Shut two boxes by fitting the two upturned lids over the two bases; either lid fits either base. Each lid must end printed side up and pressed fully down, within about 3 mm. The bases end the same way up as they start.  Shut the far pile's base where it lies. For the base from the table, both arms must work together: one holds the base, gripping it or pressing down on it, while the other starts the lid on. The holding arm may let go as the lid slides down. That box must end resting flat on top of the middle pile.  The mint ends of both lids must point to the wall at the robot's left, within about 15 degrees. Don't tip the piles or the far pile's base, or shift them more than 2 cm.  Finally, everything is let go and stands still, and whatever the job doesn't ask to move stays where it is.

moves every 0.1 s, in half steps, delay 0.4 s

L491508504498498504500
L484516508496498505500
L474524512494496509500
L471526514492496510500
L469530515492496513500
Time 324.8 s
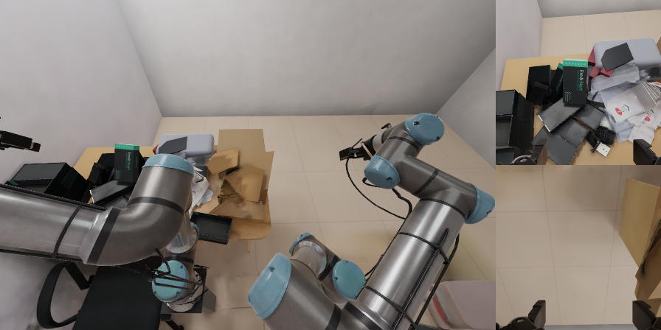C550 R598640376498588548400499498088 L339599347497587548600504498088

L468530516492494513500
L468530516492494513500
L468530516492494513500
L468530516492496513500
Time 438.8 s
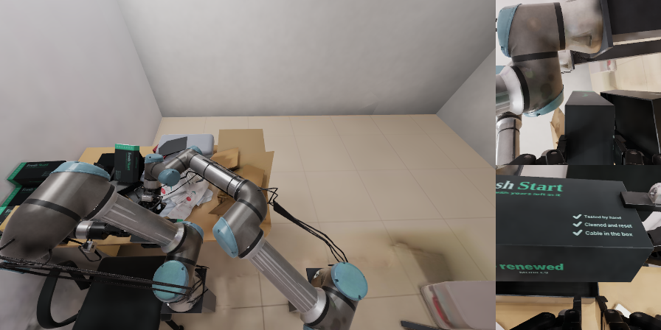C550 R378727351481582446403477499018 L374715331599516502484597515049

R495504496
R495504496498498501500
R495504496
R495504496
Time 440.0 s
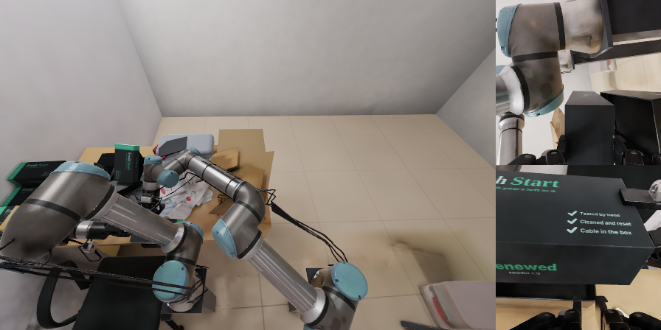C550 R377729350481581445403477498018 L374715331599516502484597515049

R501506490500498500482
R501510487500498500482
R501508487
R501508490501498502492
R502508492
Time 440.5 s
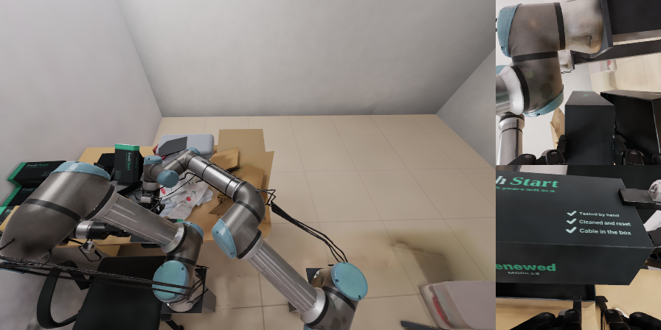C550 R377729349481581445403477498018 L374715331599516502484597515049

R500508493
R501508494
R499504496
R501504497
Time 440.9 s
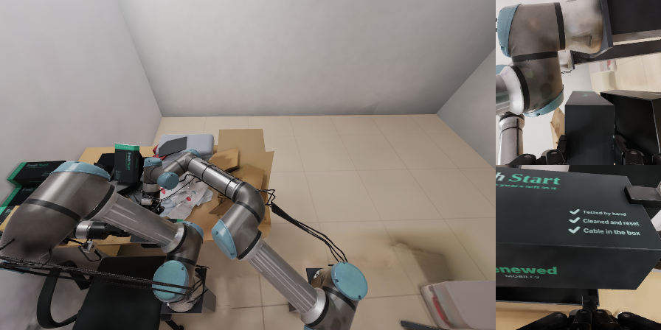C550 R377731348482581444403477497000 L374715331599516502484597515049

R499504498
R500504500
R500504500
hold
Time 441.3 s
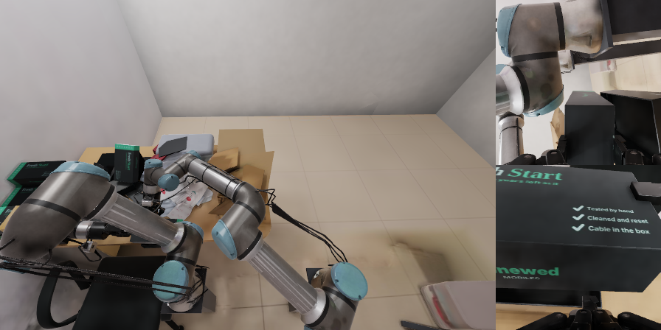C550 R377733347482581444403476497000 L374715331599516502484597515049

R500504500
R500504500
R502506499
R502508499
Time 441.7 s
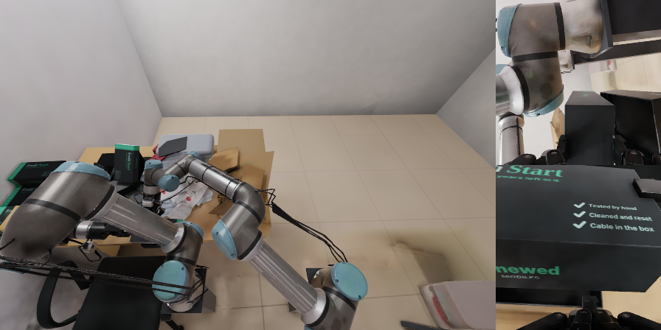C550 R377734347482581445403476497000 L374715331599516502484597515049

R502510499
R502512499
R503514501
R504514499
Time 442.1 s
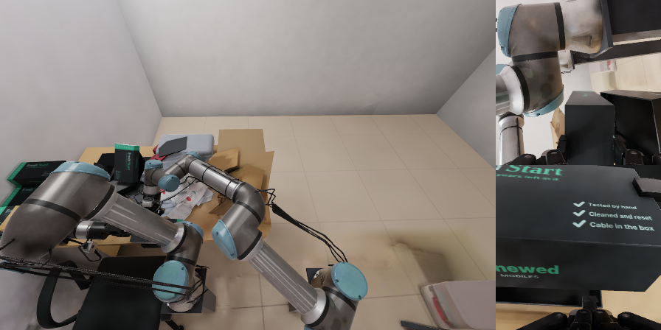C550 R377734347481581445403476497000 L374715331599516502484597515049

R504516499
R503516498
R503514498
R503514498
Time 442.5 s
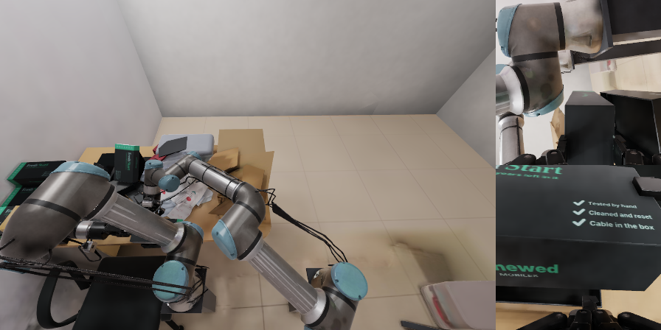C550 R376734347481581445403475497000 L374715331599516502484597515049

R503514498
R503514498
R503514498
R503514498
R503514498
R503514498
R503514498
R505514497
R505514497
R505514497
R505514497
R505514497 L506506498
R505514497 L512512497498498501490
R505514497 L518518495
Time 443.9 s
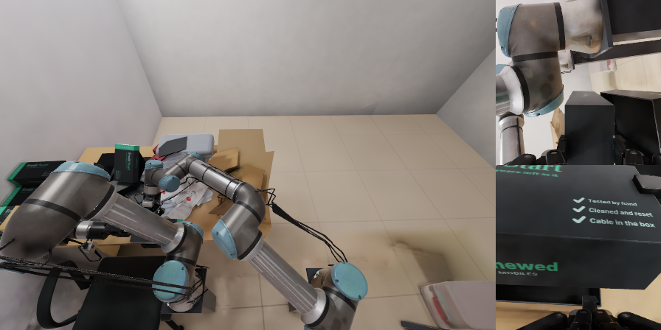C550 R376734347481581445403475497000 L374715331599516502484597515049

R505514497 L520520494
R505514497 L517516496
R505514497 L512518497
R505514497 L508520497
R505514497 L506518498
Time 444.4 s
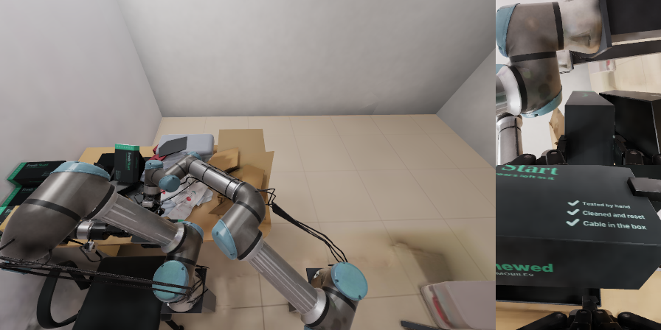C550 R376734347481581445403475497000 L375716331599517502483597515049

R505514497 L503520498
R505514497 L503520498
R505514497 L502520499
R505514497 L502516499
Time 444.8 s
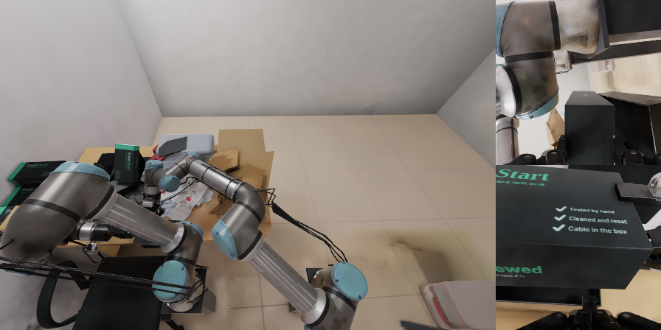C550 R376734347481581445403475497000 L376718330598517503483597515049

R505514497 L502512503
R505514497 L502508506
R505514497 L502506506
R505514497 L501504509
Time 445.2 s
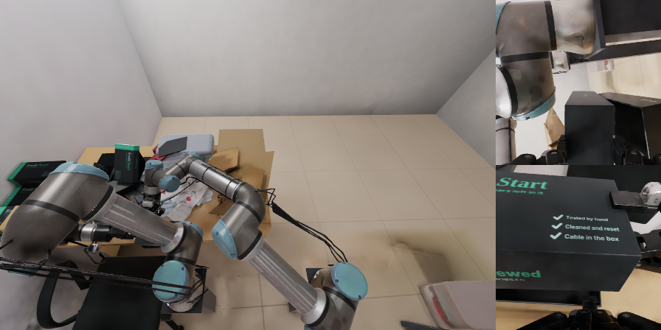C550 R376734347481581445403475497000 L376720330598517503483597515049

R505514497 L501502509
R505514497 L499502510
R505514497 L500502507
R505514497 L500500507494498502490
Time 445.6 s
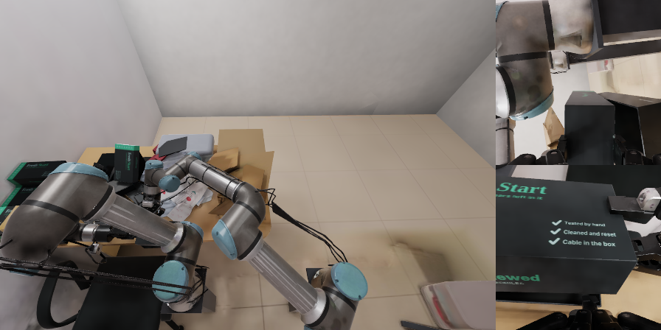C550 R376734347481581445403475497000 L376722330599517503483597515049

R505514497 L503498508488496503490
R505514497 L503496508482496505490
R505514497 L504496509478494507490
R505514497 L504494509477494505490
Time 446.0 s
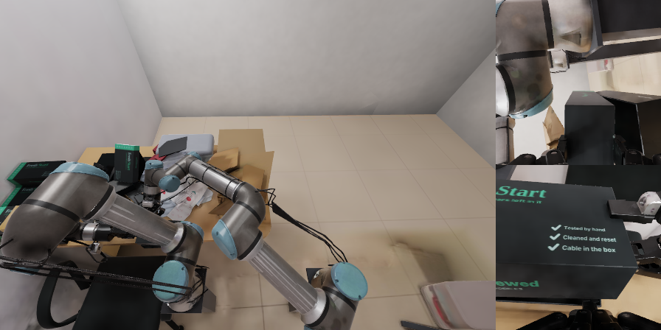C550 R376734347481581445403475497000 L376722331599517503483597515049

R505514497 L504494509476494506490
R505514497 L506496506481496510490
R505514497 L507498503487498513490
R505514497 L506500501492498513490
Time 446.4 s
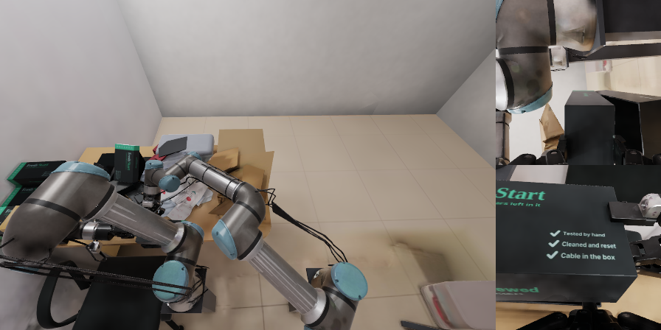C550 R376734347481581445403475497000 L376722332598519503481598508049

R505514497 L504500499497500509490
R505514497
R505514497
R505514497
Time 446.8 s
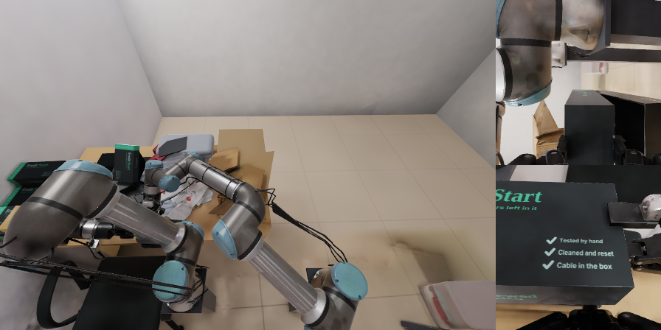C550 R376734347481581445403475497000 L377721333597523504477597499049

R505514497
R505514497
R505514497
R505514497
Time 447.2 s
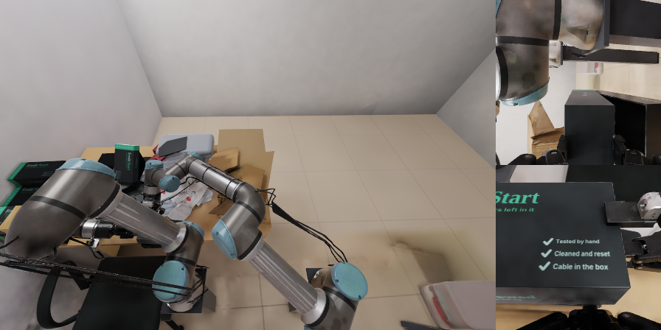C550 R376734347481581445403475497000 L377721333596526503474596498049

R505514497
R505514497
R505514497
R505514497
R505514497
R505514497 L504500499501500504490
R505514497 L506500498498500508490
R506504501 L504504499500500507490
R505496504 L500508500499500503490
R504490507 L497510499
R503488512 L494510499
R500486519 L494510499
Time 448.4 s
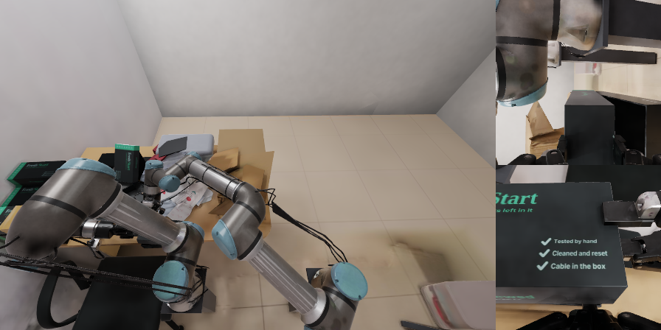C550 R376734347481581445403475497000 L377721333596527503473596498049

R501486523 L493508500
R500488526 L493506500501500497490
R502492525 L496506501
R501494523 L496504501
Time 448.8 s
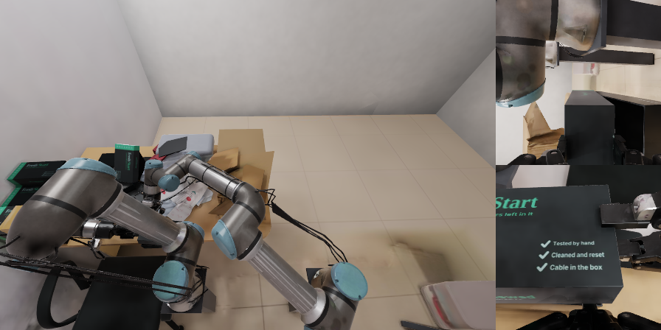C550 R377734348482581445403476497000 L378722333596529503471596498049

R503494522 L497504499
R502494521 L497504499
R500496519 L497504499
R502496518 L496504501
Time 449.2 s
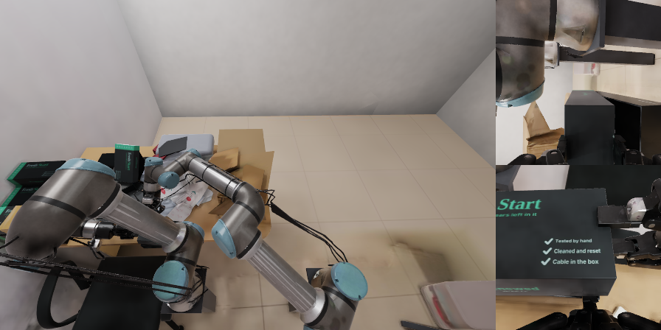C550 R376732350482581445403476497000 L377723333596528503472596498049

R501496516 L496504501
R503496515 L496504501
R502498513 L496502501
R502498513 L497502499501498497490
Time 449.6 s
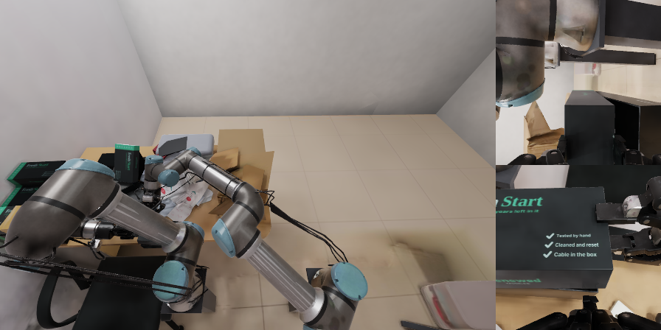C550 R376731352482581445403476497000 L377723333596527503473596498049

R500498512
R500498512 L497502499
R501498509
R503500508 L498502501
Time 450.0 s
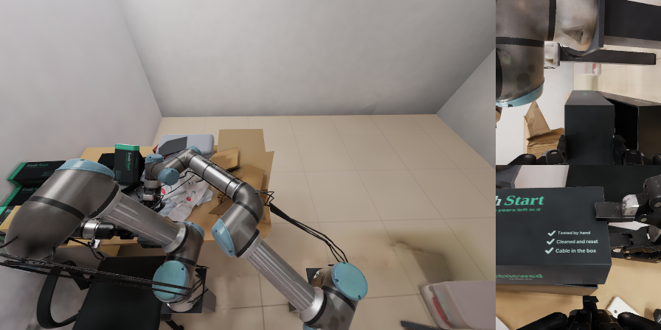C550 R376731354482581445403476497000 L377723333596527503473596498049

R502500506 L498504501
R503500505 L496504501
R502500503 L496506501501500497490
R502500503 L494506499
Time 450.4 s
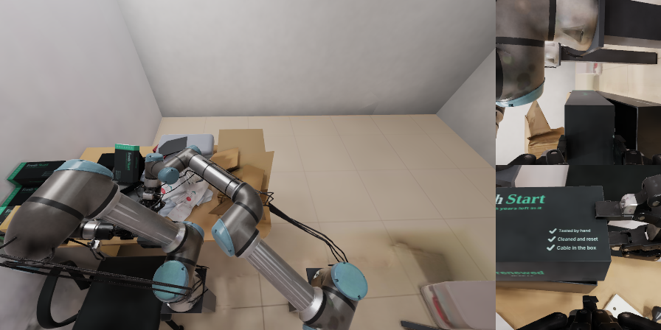C550 R376730355482581445403476497000 L377724333596526503474596498049

R502500503 L494506499
R502500503 L497506499
R502500503 L497504499
R502500503
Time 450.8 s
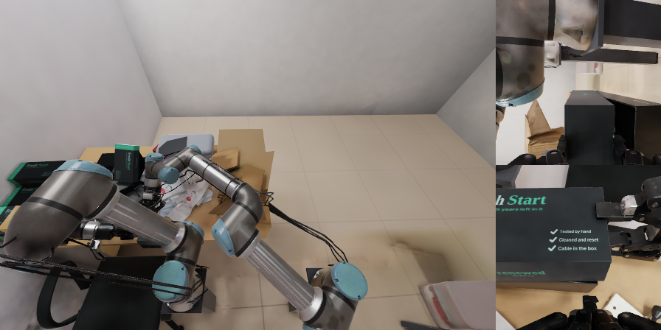C550 R376730355482581445403476497000 L376724333597526504474597498049

hold
hold
hold
hold
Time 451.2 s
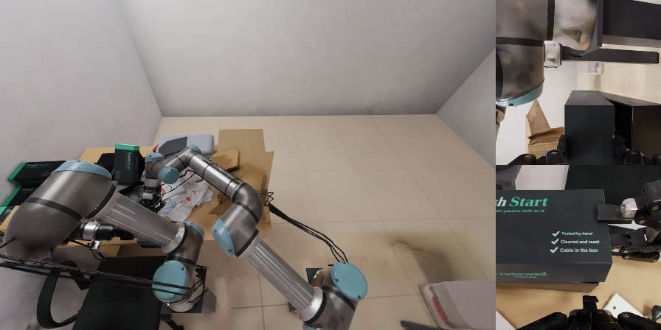C550 R376730355482581445403476497000 L376725333597525504475597498049

R506490506500500500540 L500500500500500500515
R513480508500500500540 L500500500500500500515
R519472511500500500540 L500500500500500500515
R525466512500500500540 L500500500500500500515
R528462513500500500540 L500500500500500500514
R529462515500500500535
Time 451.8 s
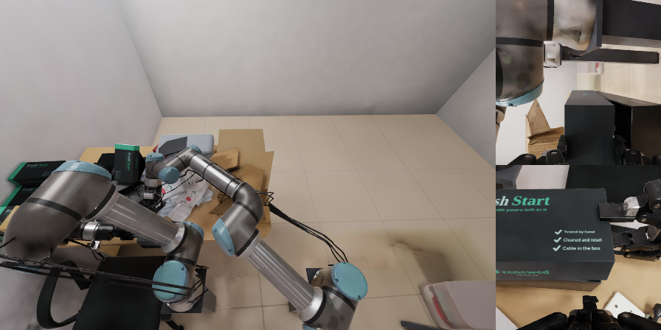C550 R377731355482581445403476497000 L376725333597525504475597498049

R529460515500500500521
R526464514500498500519
R526464514500498500513 L497500499
R526464514 L493500500
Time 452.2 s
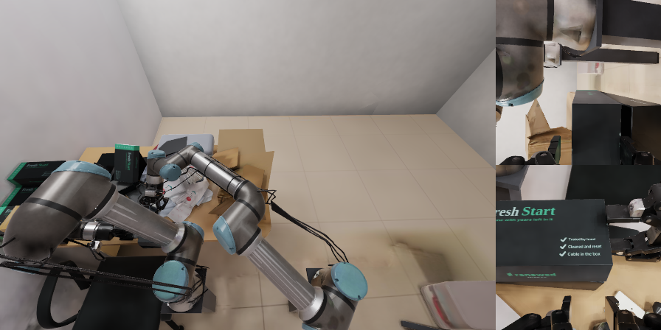C550 R380727357482581445403476497039 L376725333597525504475597498063

R528464513 L490500499
R529462515 L487498499
R529462515 L487498499
R529462515 L486498500
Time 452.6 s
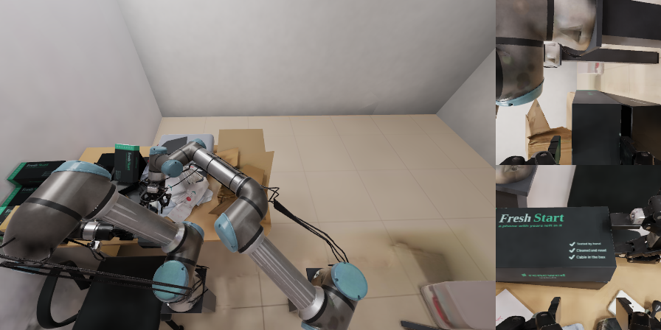C550 R383723359482581445403476497060 L376725333597525504475597498063

R529462515 L486500500
R526466514 L488500500
R528466513 L493502500499500503500
R528466513 L497504502499500506500
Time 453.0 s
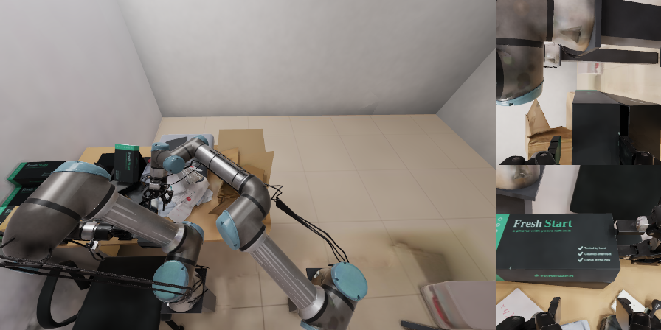C550 R386719360482581445403476496060 L374725333597525504475597498063

R530464514 L499506503499500510500
R530464514 L501506502499500513500
R532464512 L504506502500500514500
R532464512 L505506504500500514500
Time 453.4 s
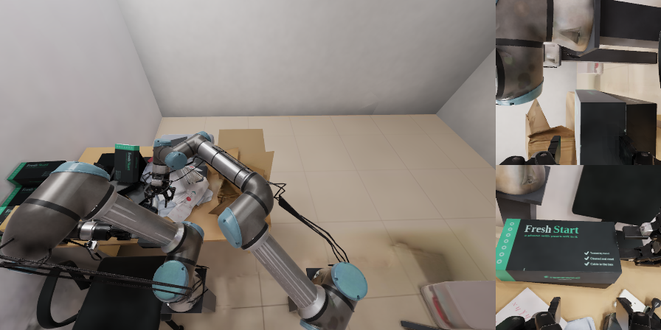C550 R390715363482581445403476496060 L373725333597525504475597498063

R532462512 L505506504500500514500
R529466512 L505504504500500514500
R529466512 L505504504500500514500
R529468512 L505504504500500514500
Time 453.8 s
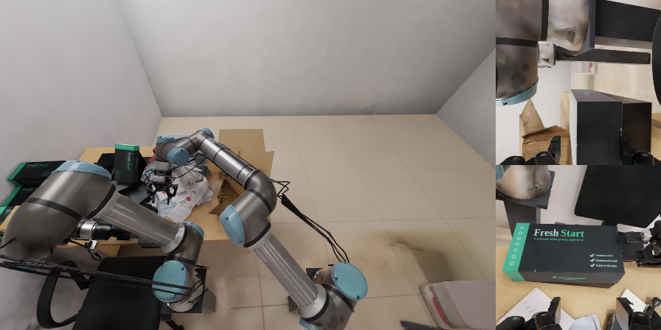C550 R393710364482581445403476496060 L372726333595530504470595498063

R532468512 L505506504500500514500
R534466511 L505506504500500514500
R534466511 L507506503500500514500
R534466511 L507506503500500514500
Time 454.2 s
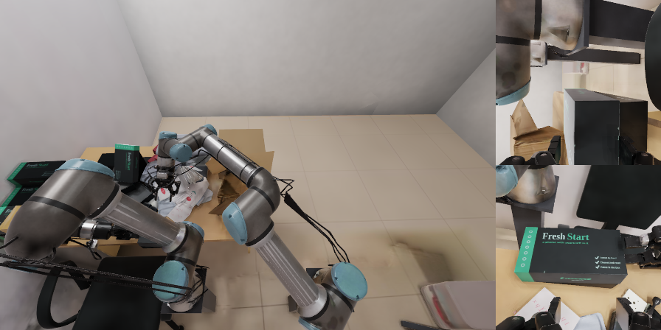C550 R397706366482581445403476496060 L373727333593535503465594498063

R534466511 L507506503498500516500
R531470511 L505506504500500514500
R533470510 L505504504500500514500
R533470510 L505504504500500514500
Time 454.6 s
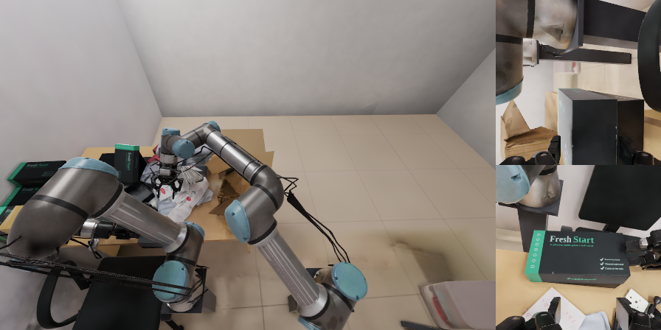C550 R401703367482581445403476496060 L373728333591541503459591498063

R535470510 L507502503500500514500
R537468509 L507502503500500514500
R537468509 L506502501500500514500
R537468509 L506502501498500516500
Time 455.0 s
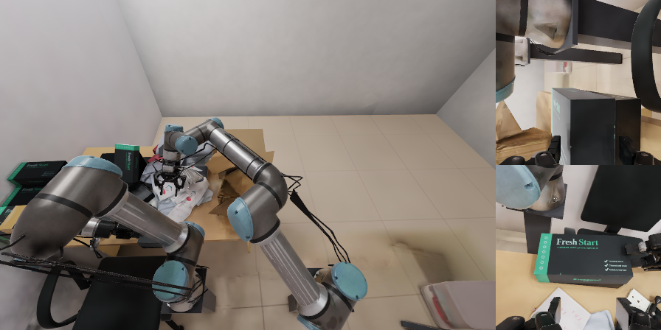C550 R404700369482581445403476496060 L374728334589546503454589498063

R537468509 L506502501498500516500
R534472509 L506502501500500514500
R534472509 L506502501500500514500
R534472509 L506500501500500514500
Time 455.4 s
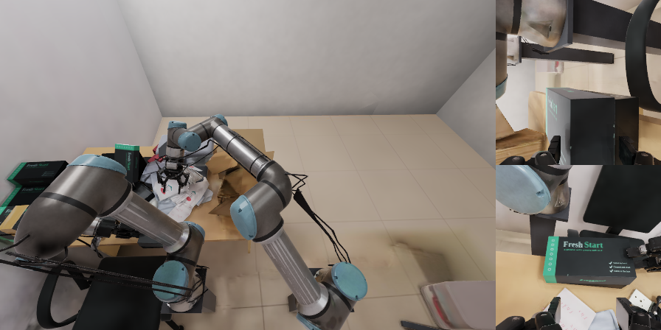C550 R409696370482581445403476496060 L374729334586552503448586498063

R537470509 L506500501500500514500
R537468509 L506500501500500514500
R537468509 L504500499498500516500
R537468509 L504500499498500516500
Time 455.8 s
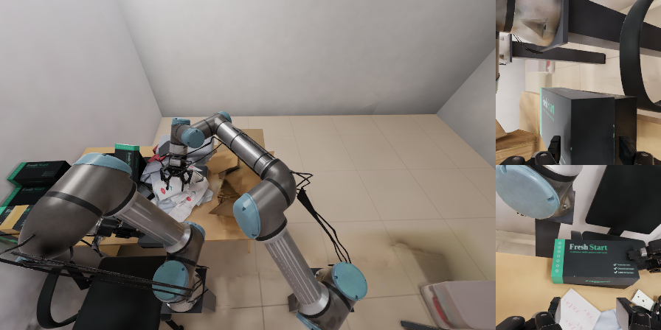C550 R414692371482581445403476496060 L375729334582557503443582498063

R537468509 L504500499498500516500
R534472509 L504500499499500513500
R534472509 L504502499499500510500
R534472509 L503504501
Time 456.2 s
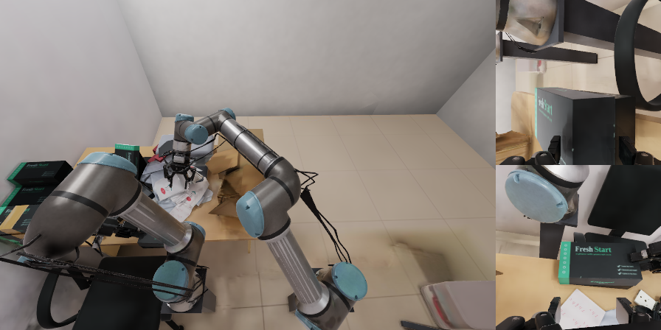C550 R418689373482581445403476496060 L375729334579562503438579498063

R537470509 L503506501
R537470509 L503508501
R539470508 L503508501
R539470508 L503508501
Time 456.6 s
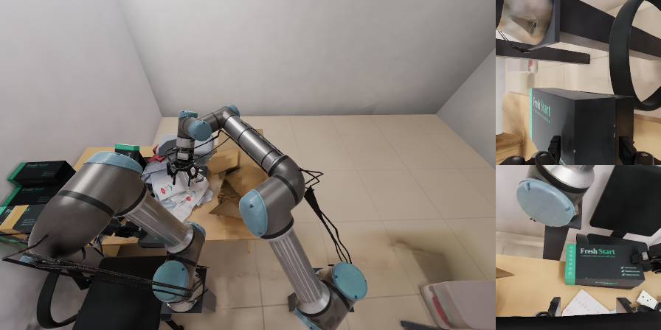C550 R422686374482581445403476496060 L375729334575566503434575497063

R539470508 L503510501499500498500
R534472509 L503508501
R534472509 L503508501
R534472509 L503508501
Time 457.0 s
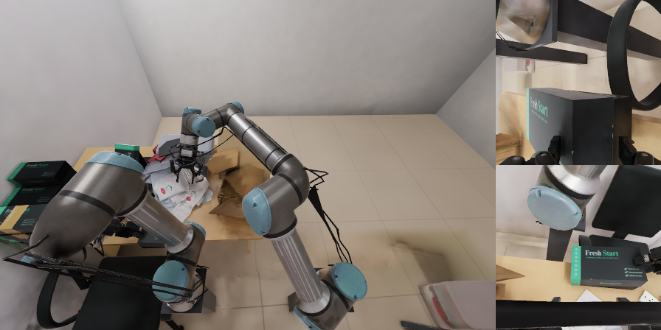C550 R427682375482581445403476496060 L375730334574567503433574497063

R537470509 L503510501
R537470509 L503510501
R537468509 L503512501501500497500
R537468509 L503512501
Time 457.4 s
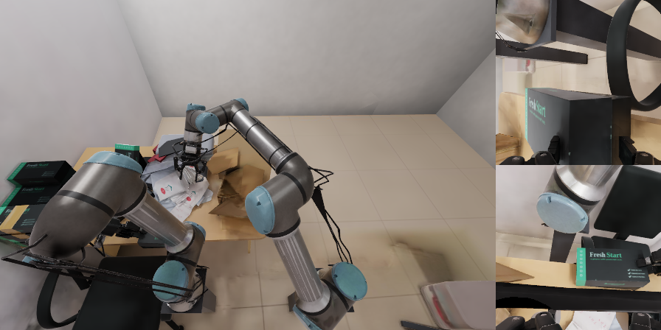C550 R431679376482581445403476496060 L375731334574567503433575497064

R537468509 L503514501
R534472509 L503514501
R534472509 L503514501501500497500
R534472509 L503514501499500496500
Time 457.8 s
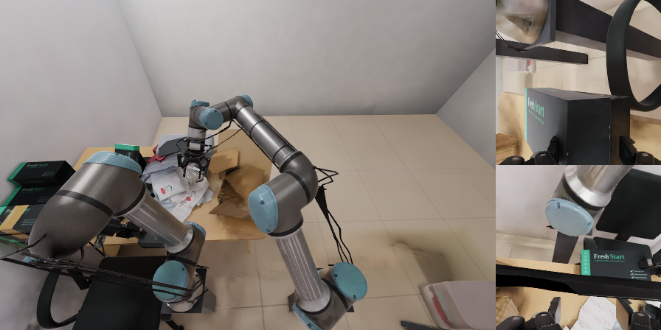C550 R436675377482581445403476496060 L375732334575566503434575497064

R500500500 L500500500500500500500
R500500500 L500500500
R494504499 L497494499
R494504499 L497494499
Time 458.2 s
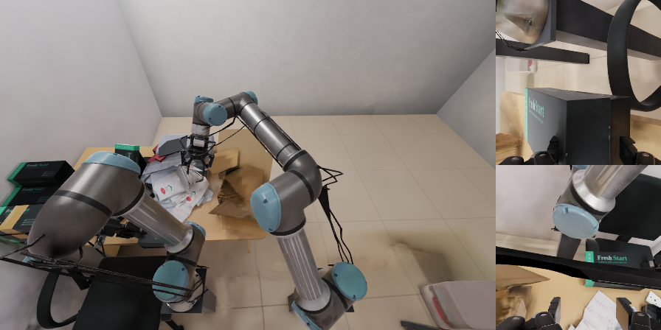C550 R439672378482581445403476496060 L375732334575566503434575497065

R496504498 L497494499
R496504498 L498494501
R496504498 L498496501
R496504498
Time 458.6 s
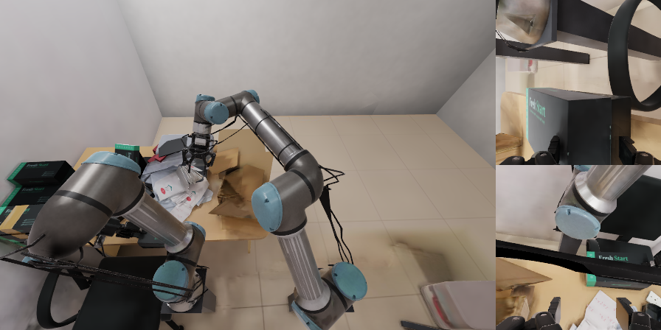C550 R441671379482581445403476496060 L375731334575566503435576497064

R496504498
R497502499
hold
hold
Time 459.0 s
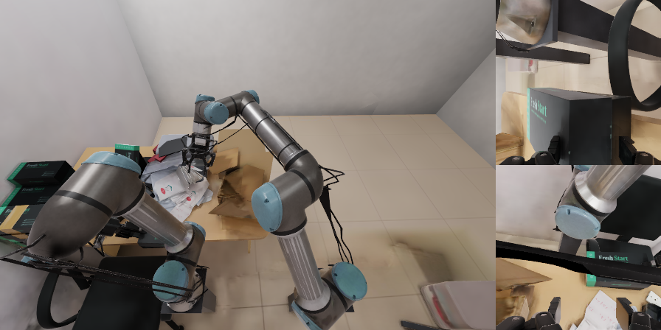C550 R441671379482581445403476496060 L375731334576565503435576497064

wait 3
L500502500501500497500
L500504500501500494500
L500506500500500493500
L500506500500500493500
L502506499501500490500
L503506501500500486500
L503506501501500483500
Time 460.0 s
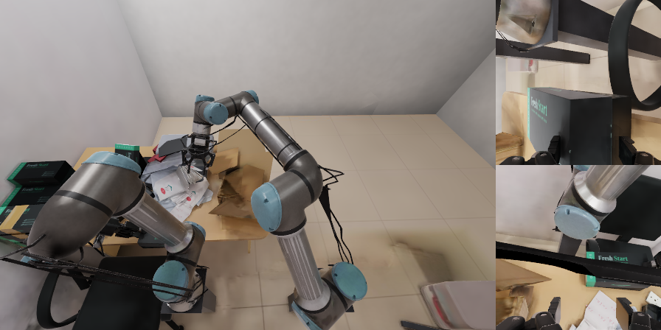C550 R440671379482581444403476496060 L375731334576565503435576497064

L503506501502500484500
L502506499501500480500
L502506499502500477500
L502506499501500473500
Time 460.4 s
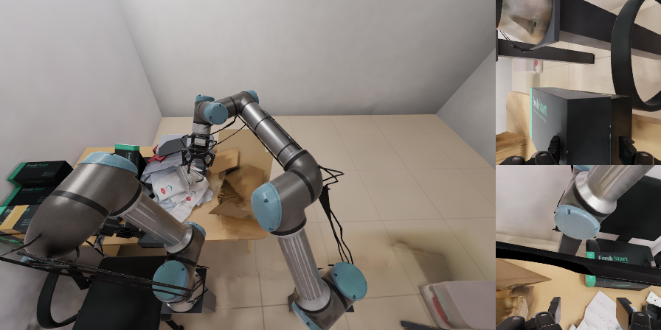C550 R440671379482581444403476496060 L375731334578562503438578497064

L503504498500500471500
L502504499500500478500
L502502499500500486500
L502502499501500490500
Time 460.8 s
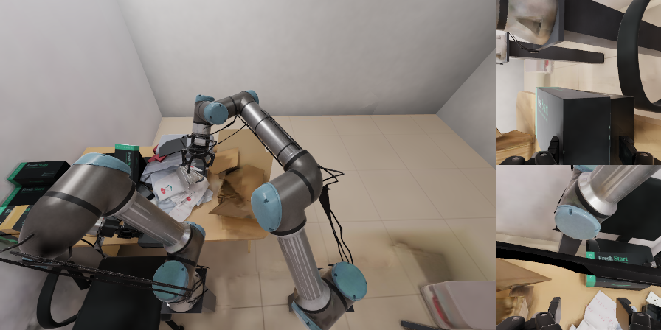C550 R440671379482581444403476496060 L375732334583556503444583498064

hold
hold
hold
hold
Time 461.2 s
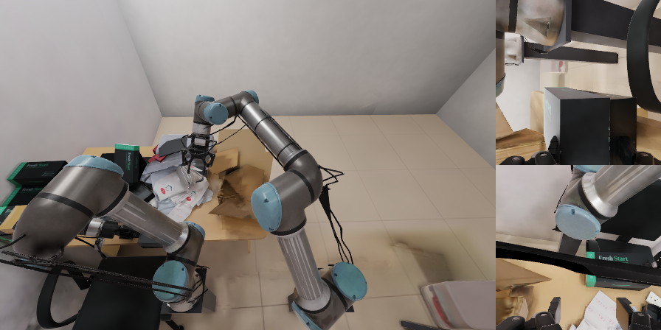C550 R440671379482581445403476496060 L376732334588548503452588498064

hold
hold
hold
hold
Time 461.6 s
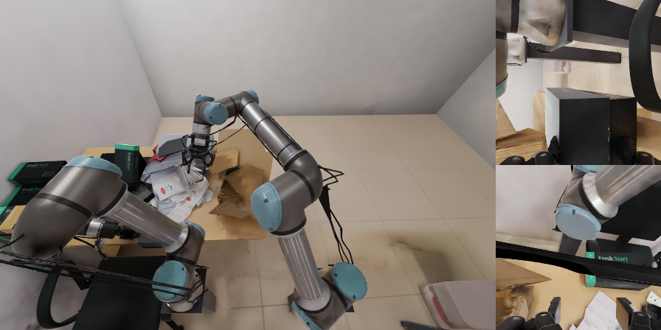C550 R440671379482581444403476496060 L376732334589546503454589498064

hold
L500504500
L500504500
L500504500
L500506500
L498506501499500503500
L498506501499500506500
L497506499500500507500
L500506500500500507500
L500504500
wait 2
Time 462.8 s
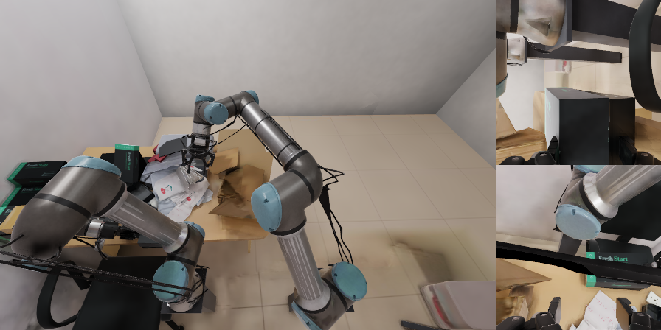C550 R440671379482581444403476496060 L376733334589546504454589498064

hold
hold
hold
L499502498498502508500
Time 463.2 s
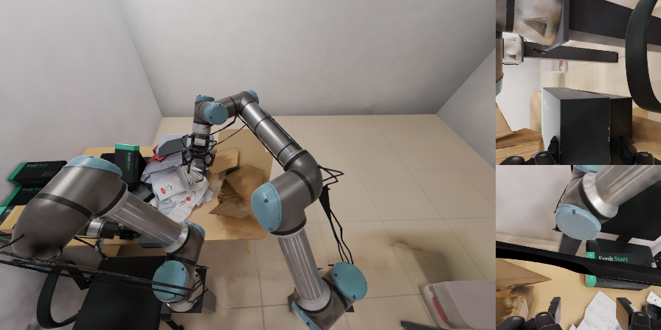C550 R440671379482581444403476496060 L375733334588548504452588498064

L497504499499502517500
L493508500498502530500
L490512499499500542500
L488514500499500549500
L487516499497500554500
L490514499498500544500
